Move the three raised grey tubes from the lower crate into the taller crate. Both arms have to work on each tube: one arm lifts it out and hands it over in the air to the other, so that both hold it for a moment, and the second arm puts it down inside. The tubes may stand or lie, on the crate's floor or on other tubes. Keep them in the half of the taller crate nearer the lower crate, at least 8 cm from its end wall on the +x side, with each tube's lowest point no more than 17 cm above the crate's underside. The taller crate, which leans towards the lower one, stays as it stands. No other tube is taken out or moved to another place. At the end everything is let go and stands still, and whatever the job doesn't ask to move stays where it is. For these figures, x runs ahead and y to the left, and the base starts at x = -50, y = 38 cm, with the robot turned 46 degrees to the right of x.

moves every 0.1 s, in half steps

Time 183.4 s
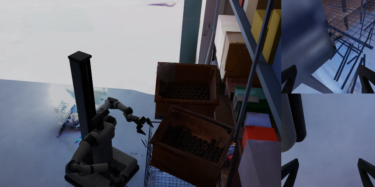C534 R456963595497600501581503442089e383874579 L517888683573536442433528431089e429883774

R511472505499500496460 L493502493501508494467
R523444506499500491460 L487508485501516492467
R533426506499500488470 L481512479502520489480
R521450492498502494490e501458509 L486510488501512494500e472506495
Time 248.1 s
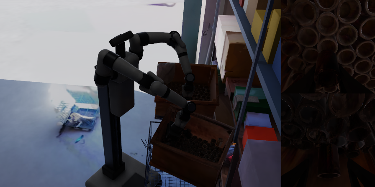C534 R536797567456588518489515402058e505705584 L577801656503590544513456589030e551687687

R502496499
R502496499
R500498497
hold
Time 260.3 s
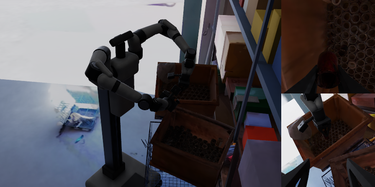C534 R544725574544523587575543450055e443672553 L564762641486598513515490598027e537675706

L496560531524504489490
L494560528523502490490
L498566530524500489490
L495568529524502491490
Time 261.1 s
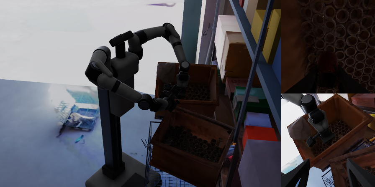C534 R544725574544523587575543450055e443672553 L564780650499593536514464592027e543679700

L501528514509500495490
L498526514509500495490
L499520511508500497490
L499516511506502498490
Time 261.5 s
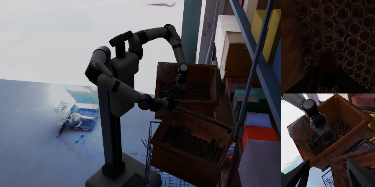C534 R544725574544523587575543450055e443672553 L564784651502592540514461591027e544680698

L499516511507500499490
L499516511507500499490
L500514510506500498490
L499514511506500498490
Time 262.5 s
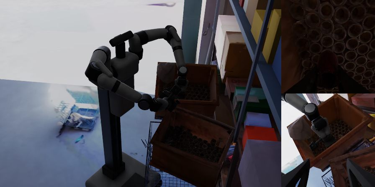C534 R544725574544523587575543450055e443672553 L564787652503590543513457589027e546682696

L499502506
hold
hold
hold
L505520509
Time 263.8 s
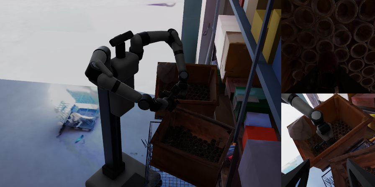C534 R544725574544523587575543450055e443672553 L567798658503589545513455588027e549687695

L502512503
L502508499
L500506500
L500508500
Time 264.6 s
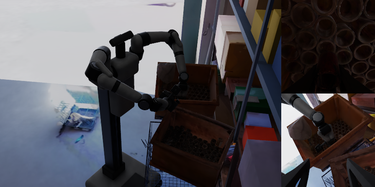C534 R544725574544523587575543450055e443672553 L568801659504590544513456589035e549688694

L497504502500500500496
L502498499500500500490
L502498499500500500495
L500496497
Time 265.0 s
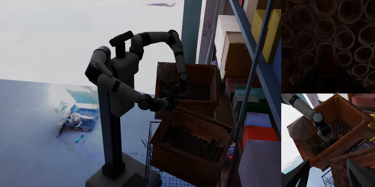C534 R544725574544523587575543450055e443672553 L568801659504589545513455589028e549689694

L499496498
hold
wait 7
L502498499500500500526
L502498499500500500526
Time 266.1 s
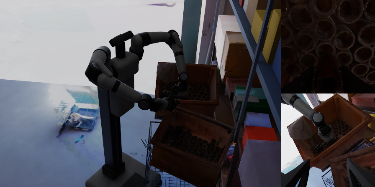C534 R544725574544523587575543450055e443672553 L568801659504589545513455589046e549689694

L499498498500500500515
hold
hold
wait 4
L501480492
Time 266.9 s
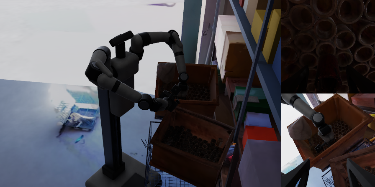C534 R544725574544523587575543450055e443672553 L568801659503589545513455588054e549688694

L499464483
L502442473
L503430465
L504412463
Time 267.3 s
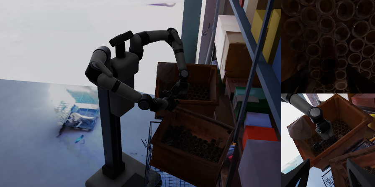C534 R544725574544523587575543450055e443672553 L567792654503589545513455588054e548684694

L503400462
L503386459
L503384462
L503382465e468442498
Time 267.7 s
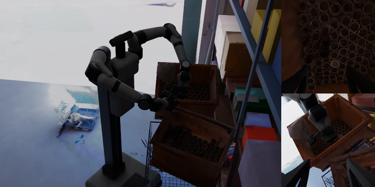C534 R544725574544523587575543450055e443672553 L566771646502589545513455589054e544677695

L503384465e467442490
L507380461
L505382461
L504426476
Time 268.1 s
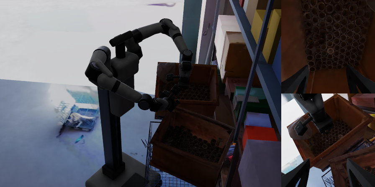C534 R544725574544523587575543450055e443672553 L566750639503590544513456589054e539669694

L504472492e487480493
L501498504e492486493
hold
L502490496
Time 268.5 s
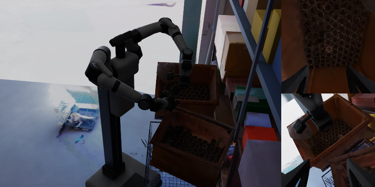C534 R544725574544523587575543450055e443672553 L566749639503589546513454588054e538667693

L500494497
L500496497
L502496499
L500496500
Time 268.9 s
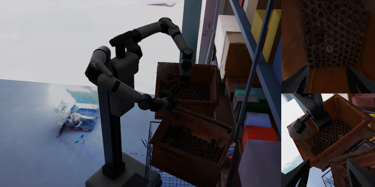C534 R544725574544523587575543450055e443672553 L567749639504589545513455588054e538667693

hold
hold
hold
hold
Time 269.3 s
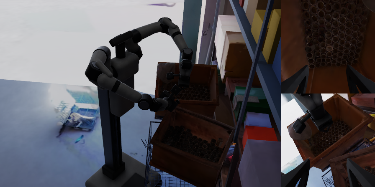C534 R544725574544523587575543450055e443672553 L567749639504589545513455588054e538667693

hold
hold
hold
hold
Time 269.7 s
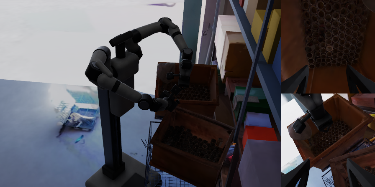C534 R544725574544523587575543450055e443672553 L567749639504589545513455588054e538667693

hold
hold
hold
hold
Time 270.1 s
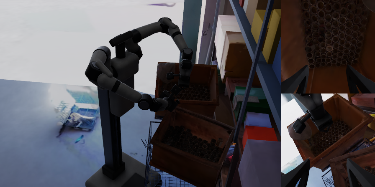C534 R544725574544523587575543450055e443672553 L567749639504589545513455588054e538667693

done
